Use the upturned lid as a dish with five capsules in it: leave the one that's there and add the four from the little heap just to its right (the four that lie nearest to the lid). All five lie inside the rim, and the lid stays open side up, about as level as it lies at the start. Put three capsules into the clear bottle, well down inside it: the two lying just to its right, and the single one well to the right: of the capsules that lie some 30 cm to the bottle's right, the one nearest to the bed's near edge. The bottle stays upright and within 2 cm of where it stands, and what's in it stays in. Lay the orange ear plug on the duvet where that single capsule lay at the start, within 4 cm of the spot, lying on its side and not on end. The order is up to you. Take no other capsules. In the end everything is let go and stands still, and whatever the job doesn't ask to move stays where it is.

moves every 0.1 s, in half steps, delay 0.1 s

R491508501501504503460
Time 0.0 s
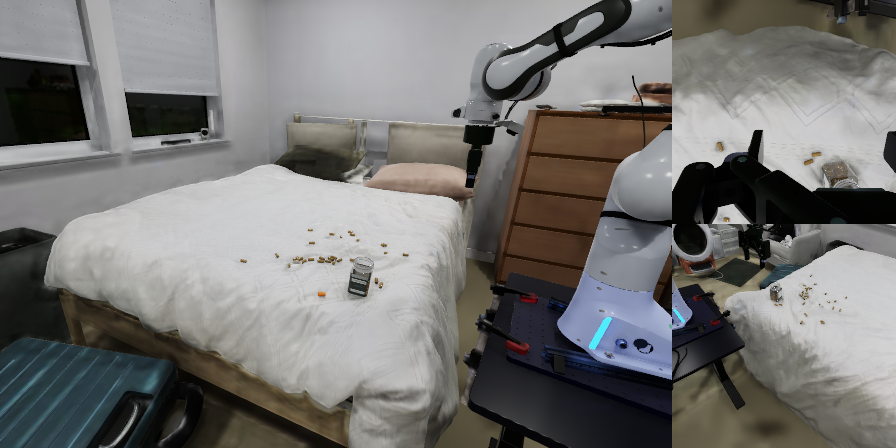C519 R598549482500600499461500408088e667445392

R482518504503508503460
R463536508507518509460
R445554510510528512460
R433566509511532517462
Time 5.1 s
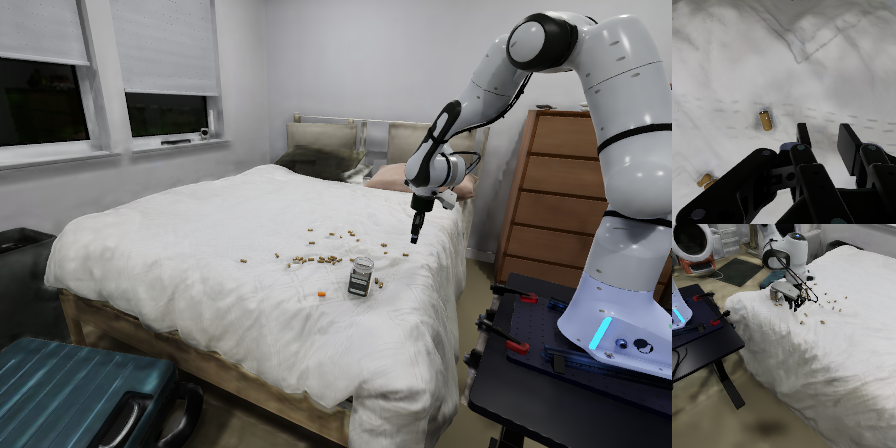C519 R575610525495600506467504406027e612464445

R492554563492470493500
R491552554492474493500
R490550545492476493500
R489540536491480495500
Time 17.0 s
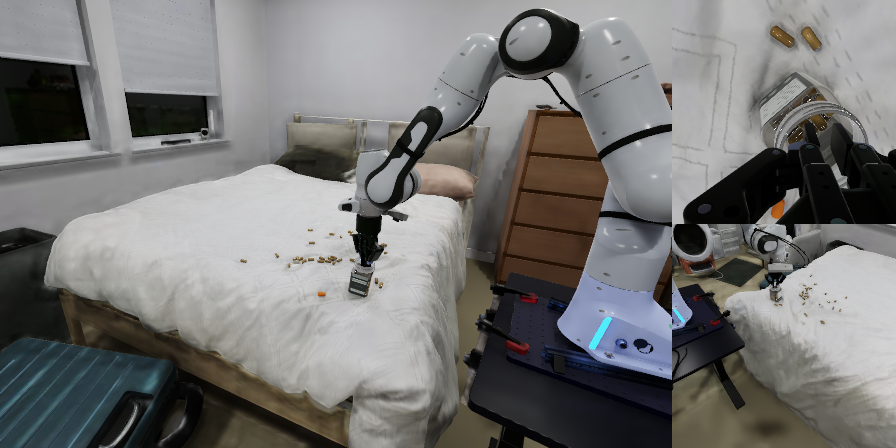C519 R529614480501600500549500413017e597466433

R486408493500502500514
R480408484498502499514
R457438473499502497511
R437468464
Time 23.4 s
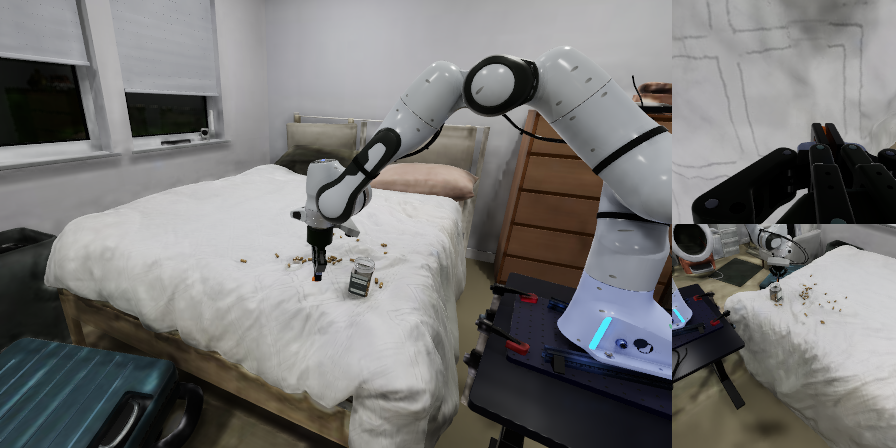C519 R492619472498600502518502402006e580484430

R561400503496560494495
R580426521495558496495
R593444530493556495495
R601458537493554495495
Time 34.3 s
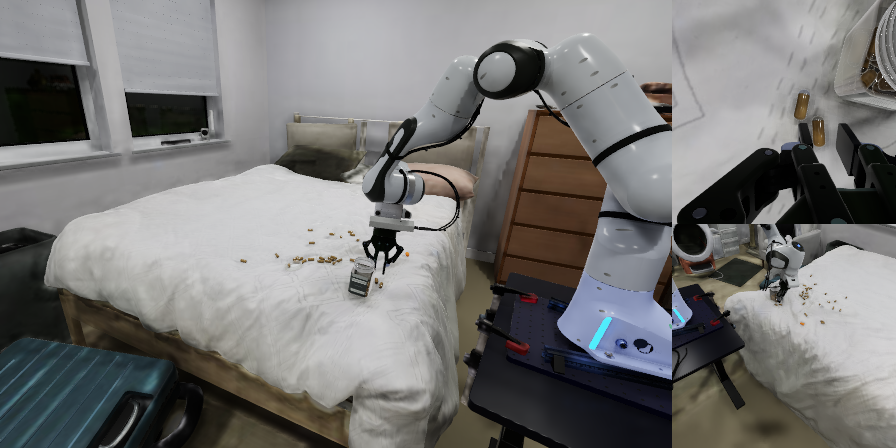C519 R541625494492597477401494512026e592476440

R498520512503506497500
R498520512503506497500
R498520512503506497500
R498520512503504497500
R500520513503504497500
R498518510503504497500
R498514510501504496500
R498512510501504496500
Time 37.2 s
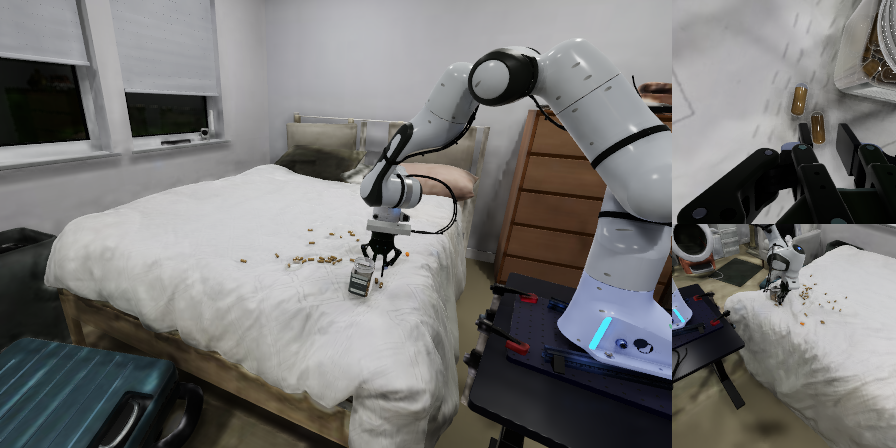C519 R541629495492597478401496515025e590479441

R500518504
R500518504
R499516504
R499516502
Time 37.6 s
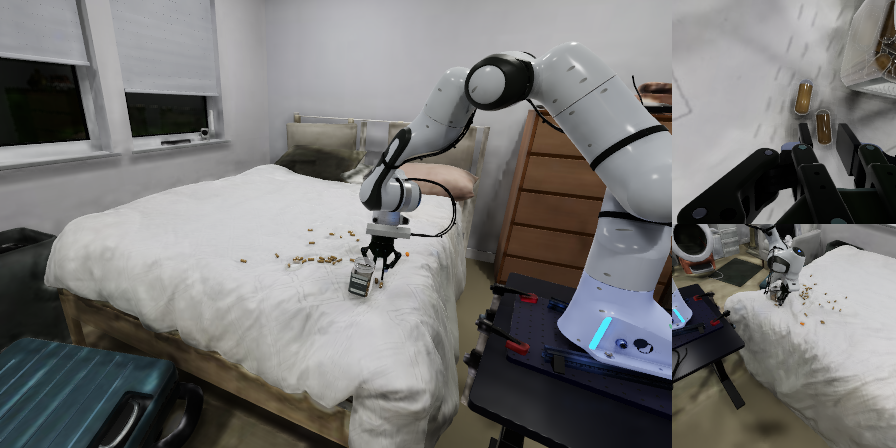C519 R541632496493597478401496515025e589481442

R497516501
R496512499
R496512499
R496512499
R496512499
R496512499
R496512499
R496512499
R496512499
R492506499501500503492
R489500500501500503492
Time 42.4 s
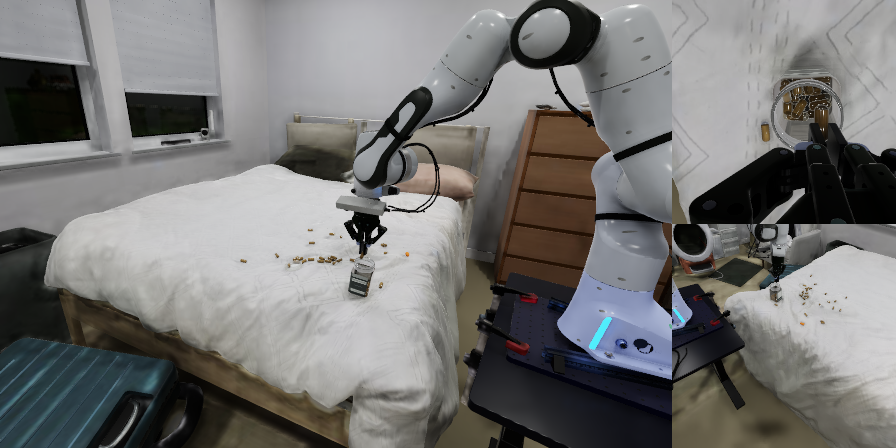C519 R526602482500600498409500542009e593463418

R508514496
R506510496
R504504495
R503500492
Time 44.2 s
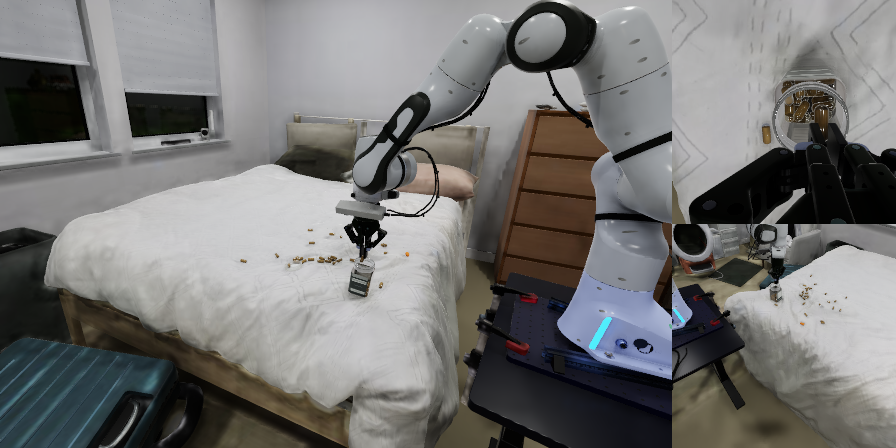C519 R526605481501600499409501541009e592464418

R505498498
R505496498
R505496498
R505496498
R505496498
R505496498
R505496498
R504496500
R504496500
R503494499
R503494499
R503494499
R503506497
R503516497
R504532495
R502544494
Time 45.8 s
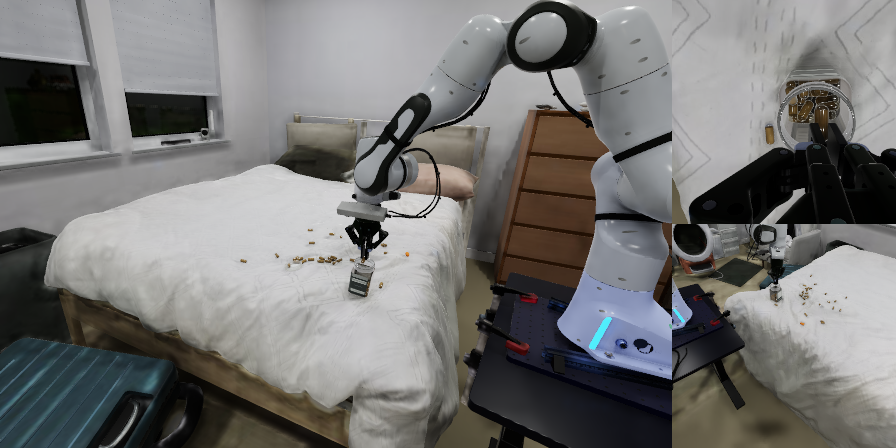C519 R528606481501600500409501541009e592464418

R498552493
R495554496
R494548500
R493542502
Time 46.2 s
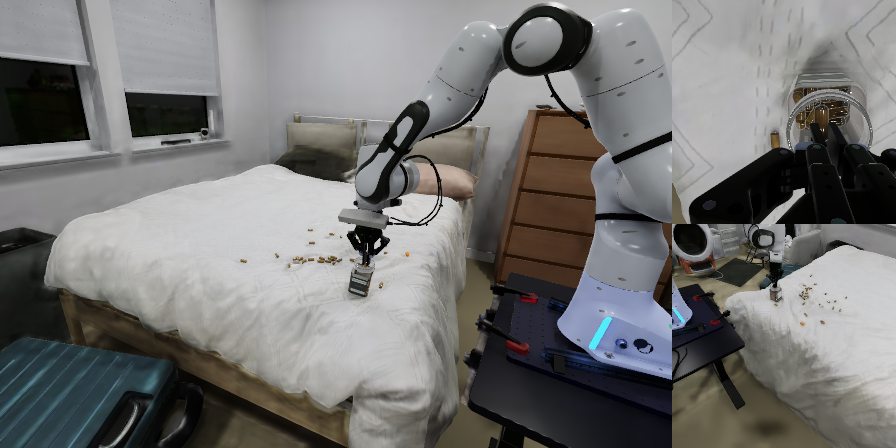C519 R529611480501600500409501542009e590466418

R492530504499498504514
R490522505499498504508
R490516505497498503508
R490514503
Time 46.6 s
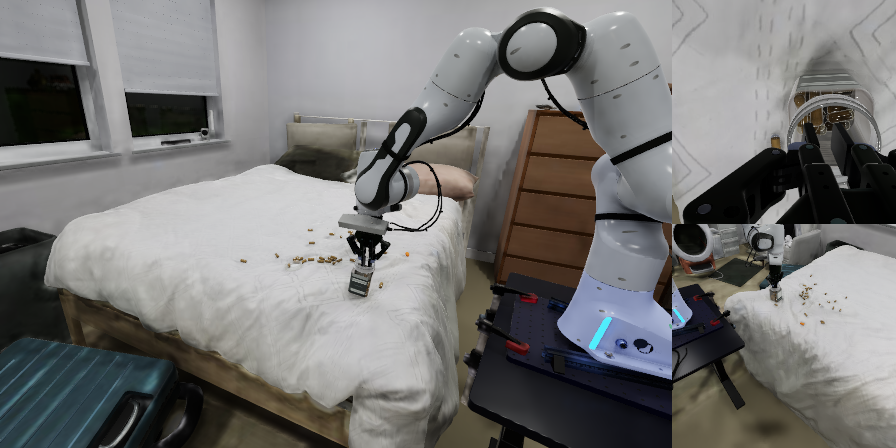C519 R529613480501600501409501542017e589467418

R490514503
R491514501
R489514500
R490512503
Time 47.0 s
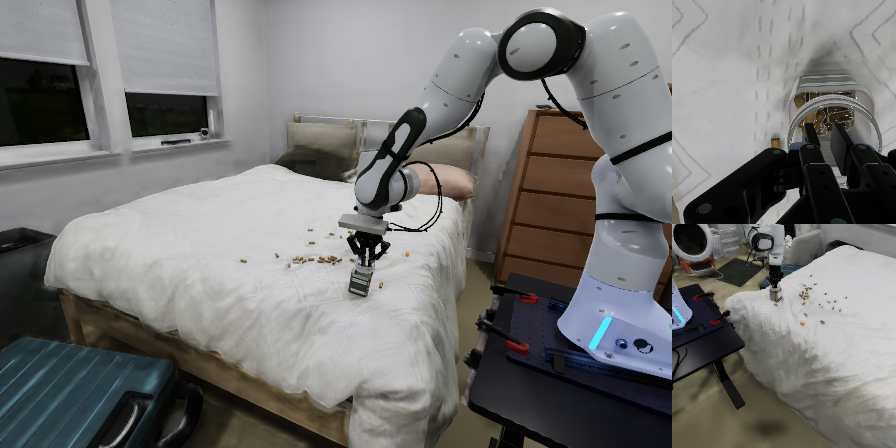C519 R529614480501600501410501543017e589467419

R490510505
R490510505
R490496505
R492482504
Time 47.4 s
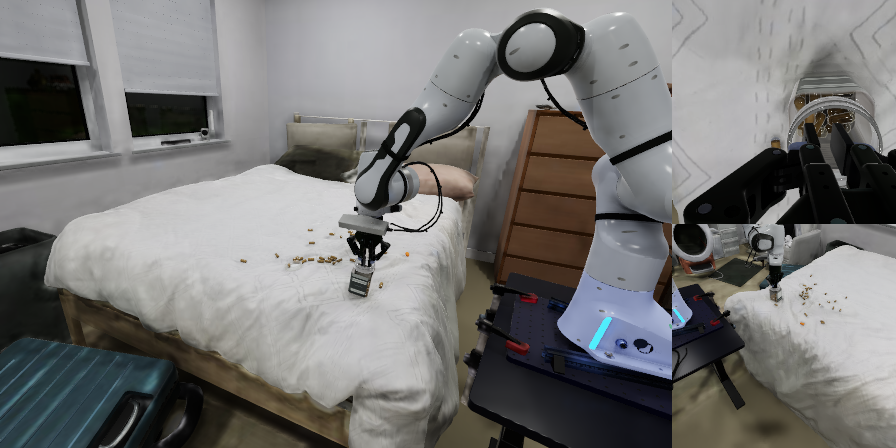C519 R529614479501600500410501543017e589467419

R495450502
R501420498
R518410502496502500516
R537410505491506501516
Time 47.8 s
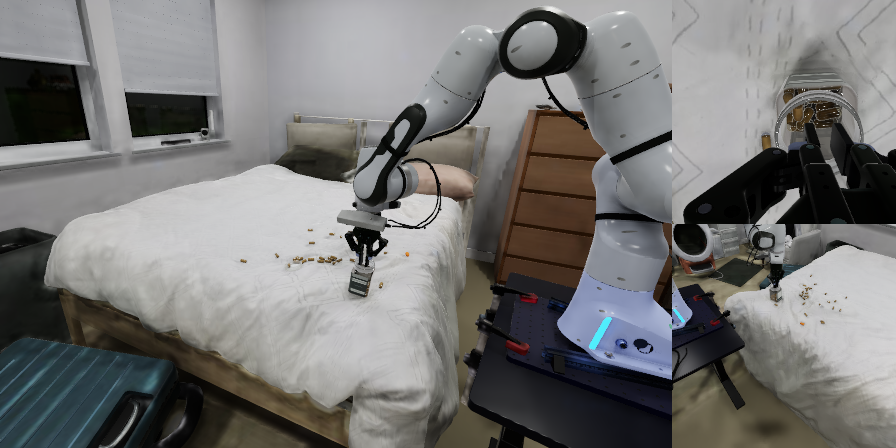C519 R527610481499600501409498542018e590466419

R563442515485512505513
R586472521480514508500
R594508524475516510500
R589530524474516512500
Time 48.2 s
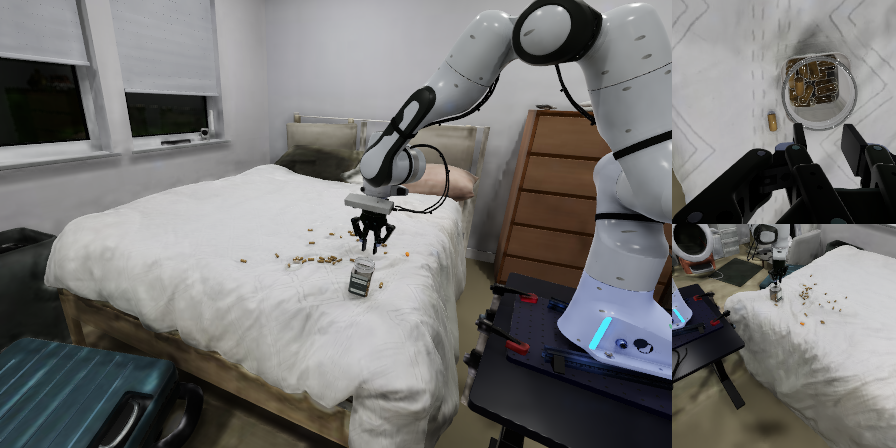C519 R531602485495600498411497546033e596461420

R567550514476516513500
R548566507477514511500
R526582499482510508500
R511594493485508507500
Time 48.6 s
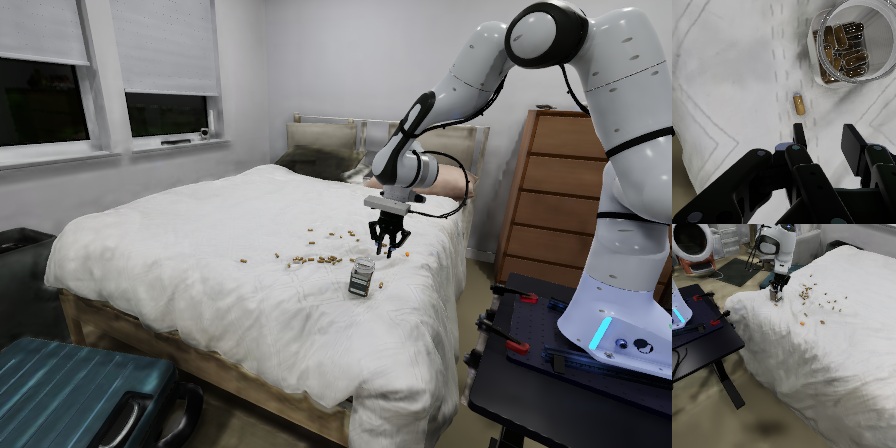C519 R544610491487598487417497556033e599463429

R497594497490506505500
R489586502492504504500
R487570506
R486558508
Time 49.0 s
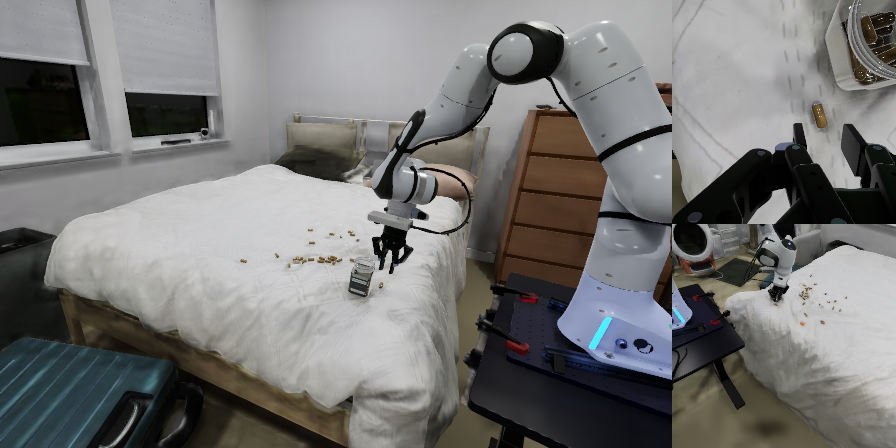C519 R546622489484597481419499559033e595469435

R488546508
R489538507
R491524507
R492522505
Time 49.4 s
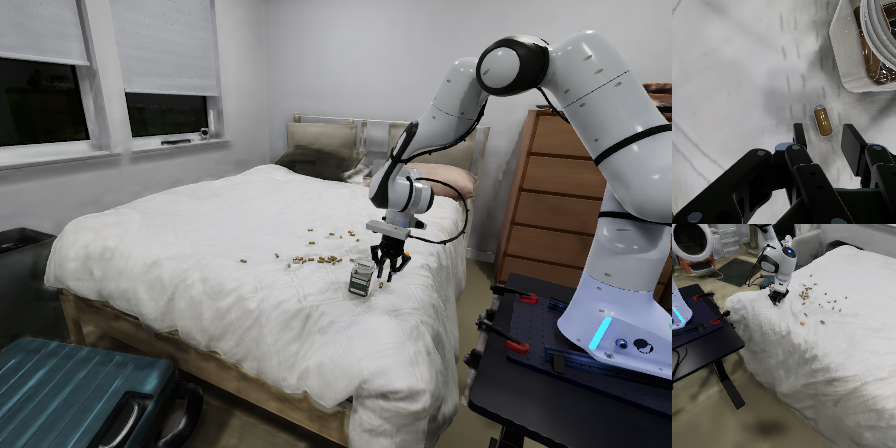C519 R545629489484597480419499559033e592474438

R493520506
R494520504
R496518505
R496520505
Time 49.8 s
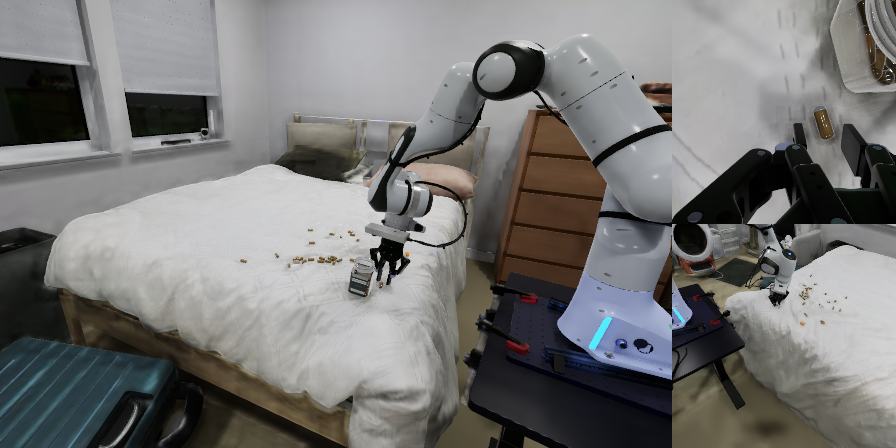C519 R545631490484597480419499559033e591476439

R494522504
R494518504
R494512504
R496512505
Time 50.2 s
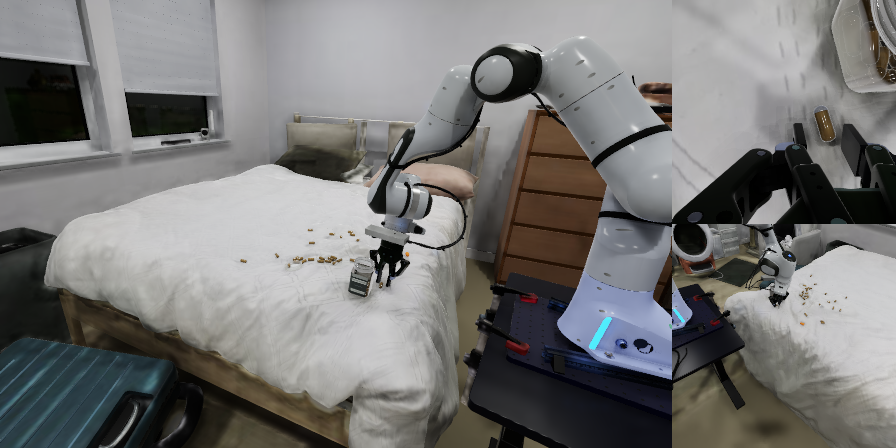C519 R545633490484597480419499559033e591477440

R497512503
R497512503
R497512503
R497512503
R497512503
R499512504
R499512504
R501512503
R501512503
R501506503500502500488
R501500503500502500488
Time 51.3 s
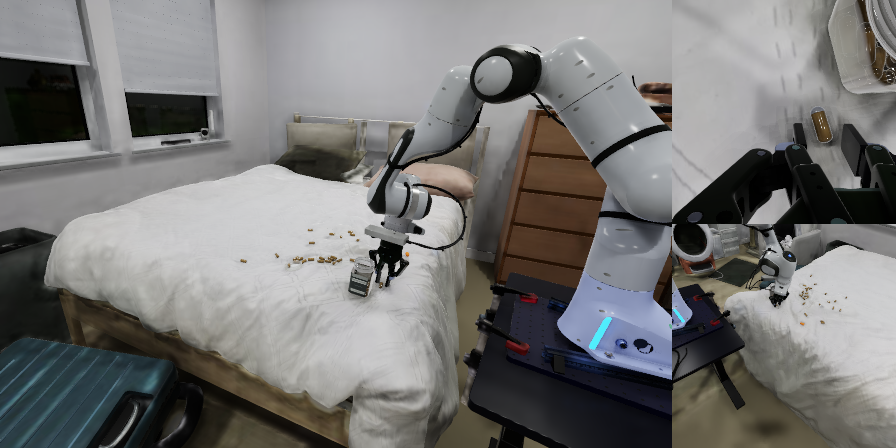C519 R544633490483597480419498559033e591478440

R502510501500500500491
R501516503
R502516501
R502516501
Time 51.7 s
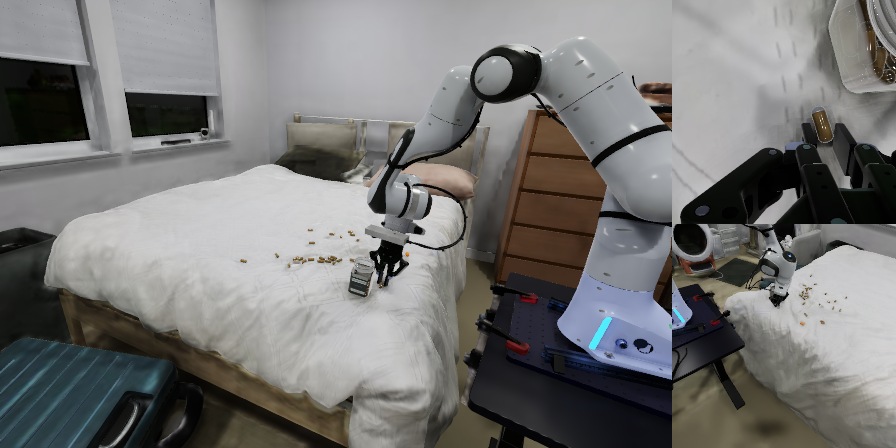C519 R544633490483596480420498559021e591478441

R502516501501500498479
R502516501501500498479
R501514503503500499482
R495510507503500499491
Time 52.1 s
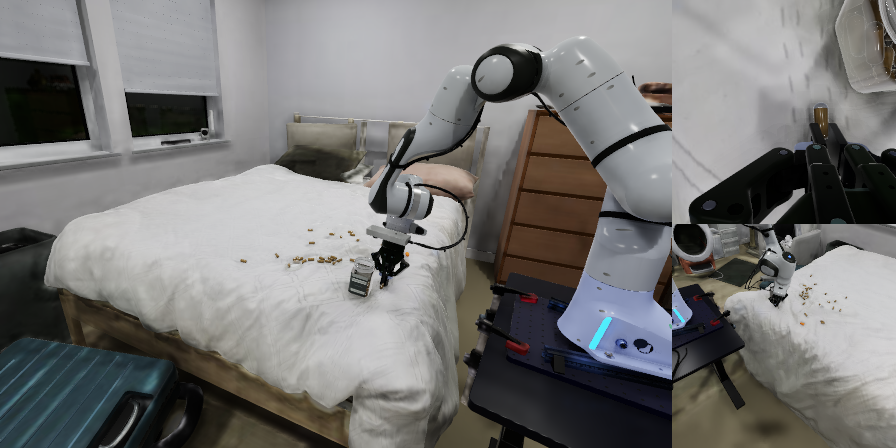C519 R545633489483596479420499560010e592477441

R495510507503500499491
R495510507503500499491
R495510507
R495510507
R495510507
R495510507
R498496506504498500491
R498482506505496498491
R502444507507492498491
R506406507508486496491
R512366502508482495491
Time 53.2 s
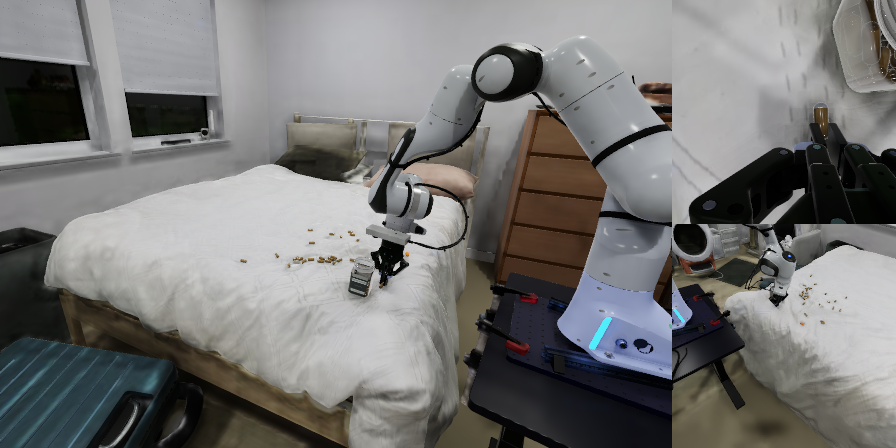C519 R545632490483597480419498558010e592476440

R520338492508482495491
R516336469507478492491
R508344454506476489491
R491376439509468488491
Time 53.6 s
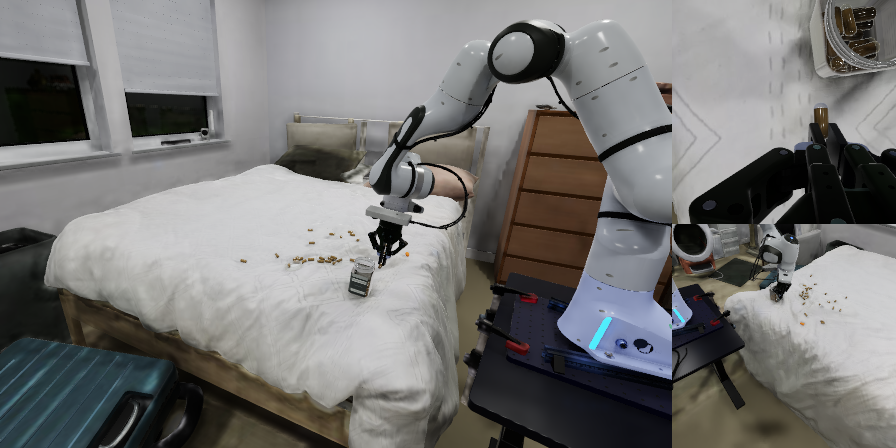C519 R543615494486598487412494547010e596467433

R476404432512462485491
R466432430514458484491
R465450434514460484491
R482462451509472486491
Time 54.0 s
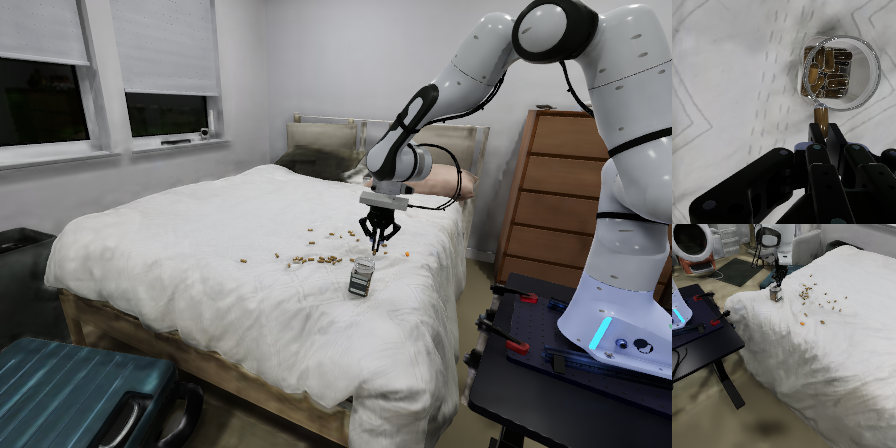C519 R535602487492599492404494526010e599460425

R485470465509478488491
R489472477510480489491
R495474485510484491491
R498486489507490492491
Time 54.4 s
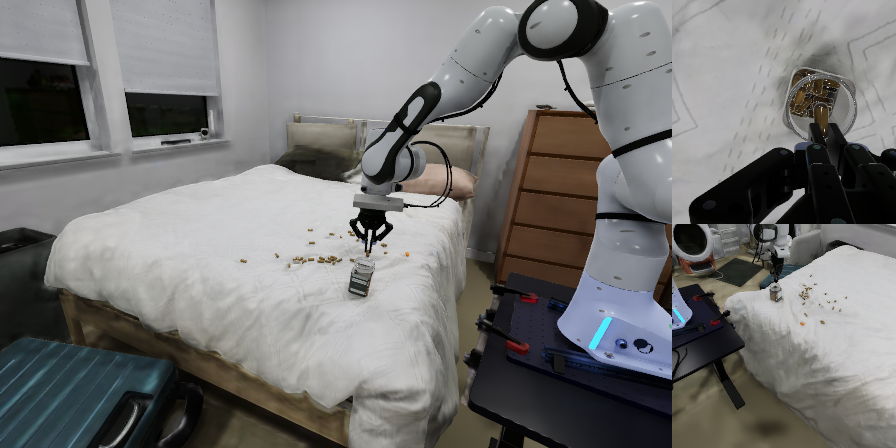C519 R530600482496600496401497512010e598460421

R502496494505496491491
R506502500505500493491
R506508502505500493491
R505508504505500493491
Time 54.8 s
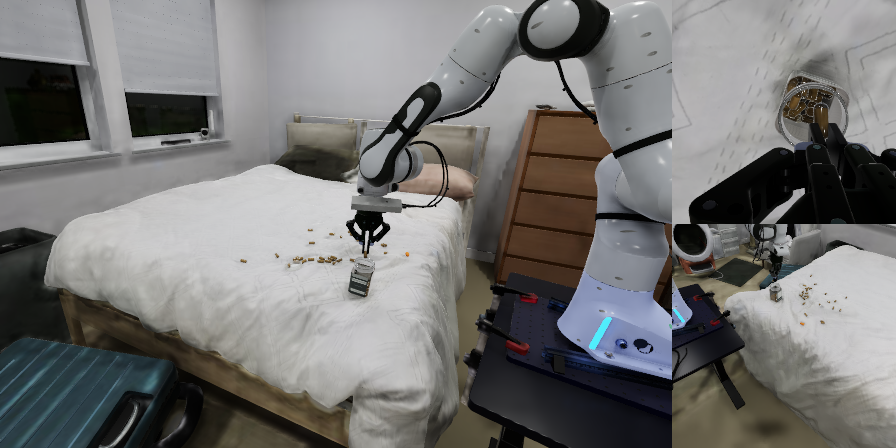C519 R528600480498600498400498506010e597460420

R505510504504500495491
R505510504504502495491
R505508504
R504502501
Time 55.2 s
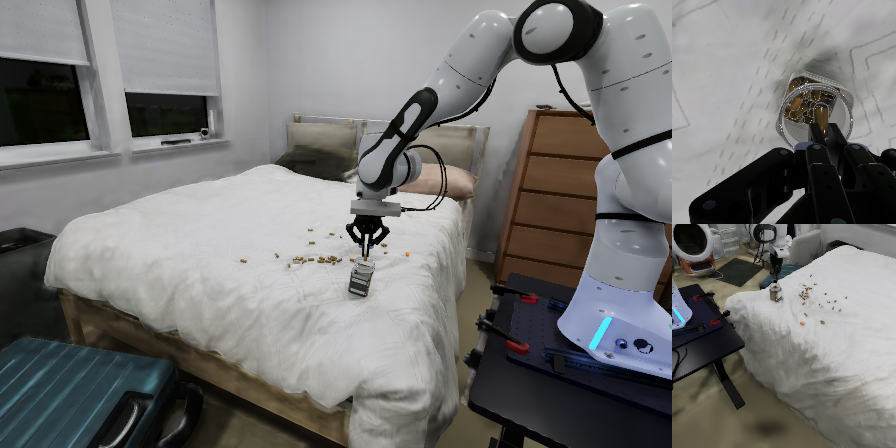C519 R528603480499600499400499506010e595462420

R504498501
R503492499
R503490499
R503490499
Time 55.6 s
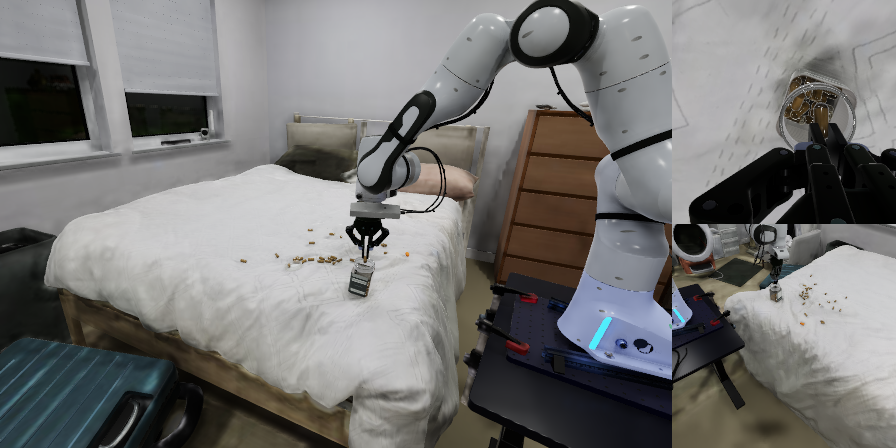C519 R527605481499600499400500505010e594463421

R505490498
R505490498
R505490498
R505490498
R505490498
R505490498
R505492498
R505492498
R507492498
R506492500
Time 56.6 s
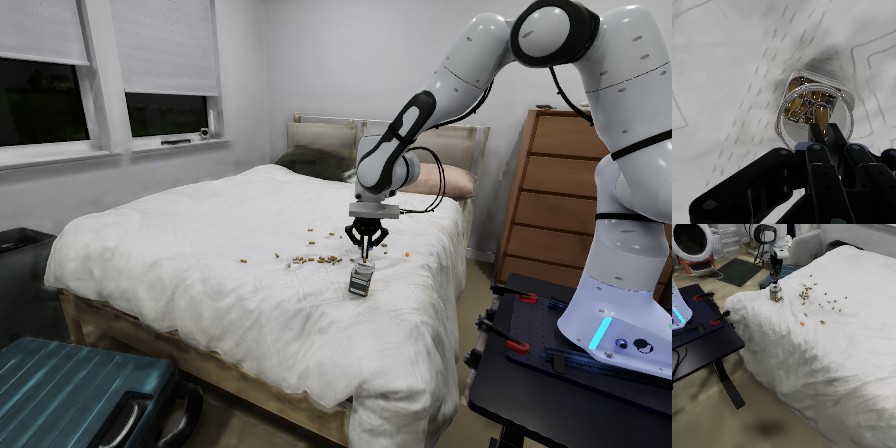C519 R527605480500600499400500506010e594463420

R508492501
R508492501
R508492501
R508492501
R508492501
R506492500
R505492498
R506492496
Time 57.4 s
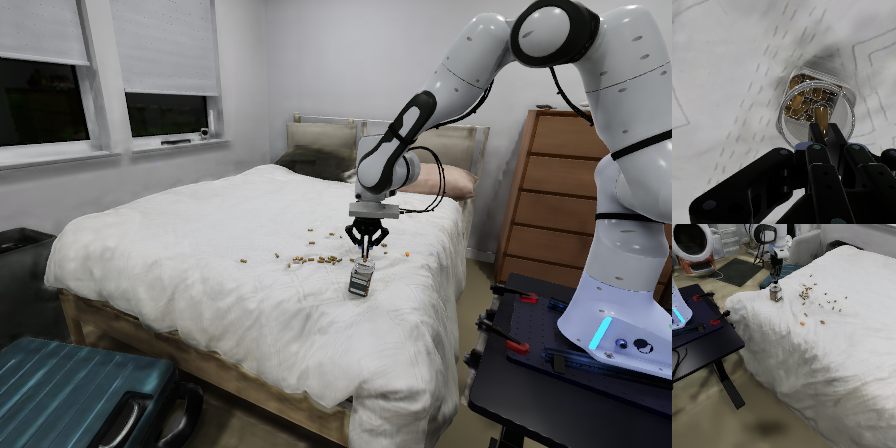C519 R527604481500600500400500507010e594463420

R506494496
R506494496
R507496494
R507496494
R505506493
R505518491
R505534491
R506550489
R503558491
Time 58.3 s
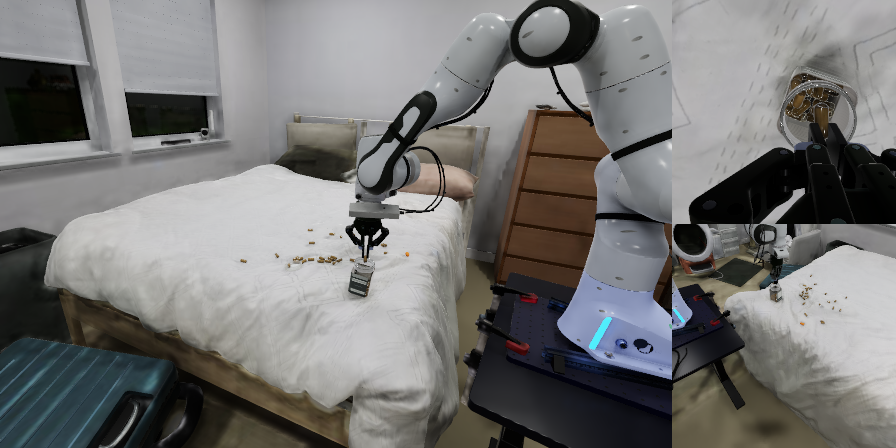C519 R528605481501600500400501507010e594463420

R501560492
R498552493
R495542496
R494530498499500504514
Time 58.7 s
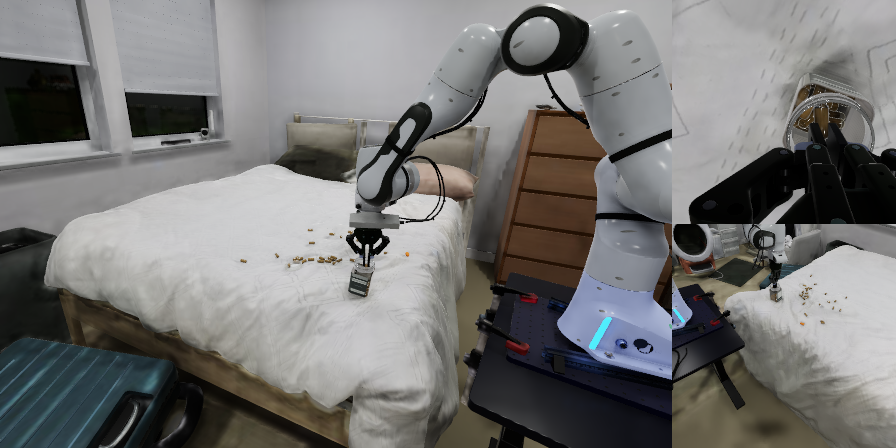C519 R529612480502600501400502506010e591466421

R494520500498500506508
R492514499498500506508
R492512497
R494512498
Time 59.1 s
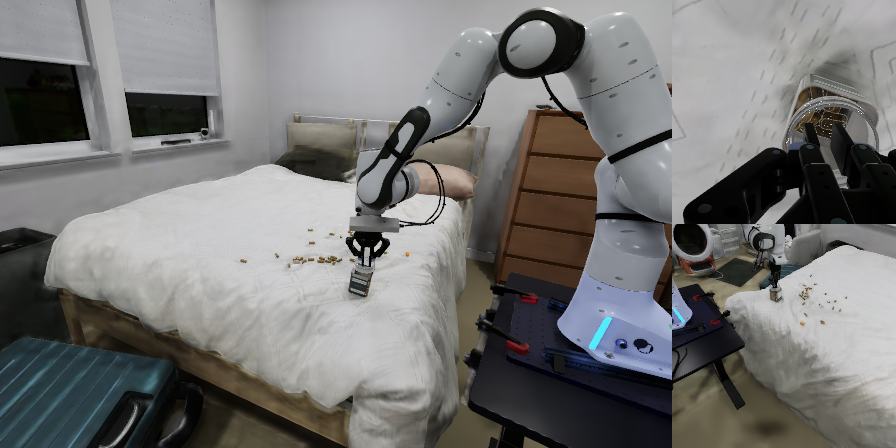C519 R529613480502600502400502506017e590467421

R494512498
R494512498
R494512498
R495512496
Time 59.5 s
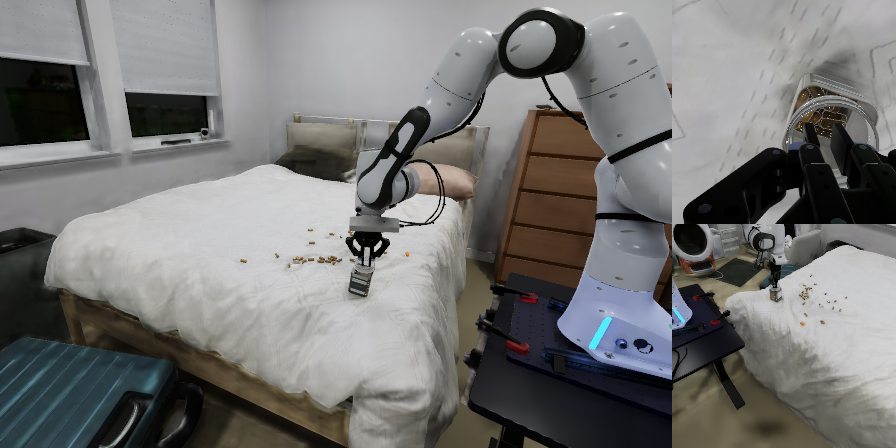C519 R529613480502600501400502507017e590467421

R496510499
R498494499
R498478499
R499444497
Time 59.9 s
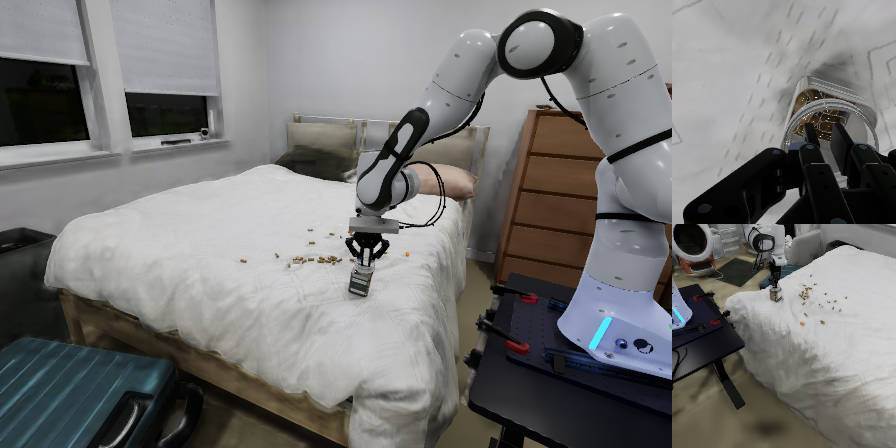C519 R528614480501600501400501508017e590467422

R501410498
R492400504500490500500
R488402508501484498500
R469434521504474500500
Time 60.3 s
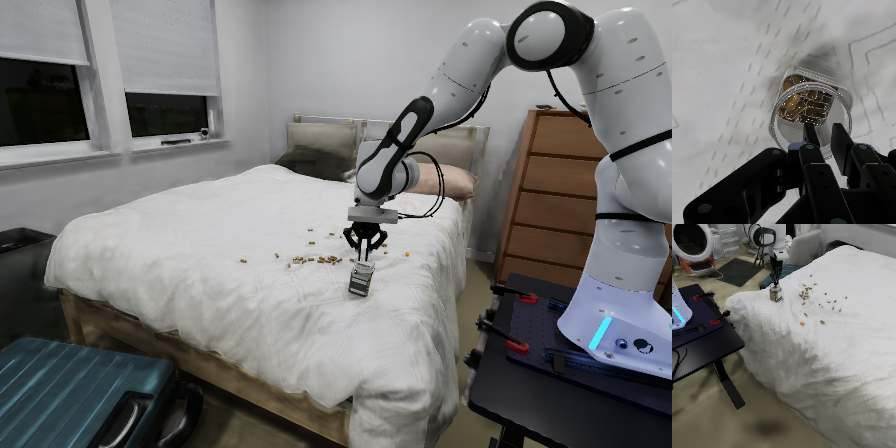C519 R526607481498600502400498507017e593464421

R453464534508464501500
R441492544511458500500
R433508554513456500500
R425520560515454501500
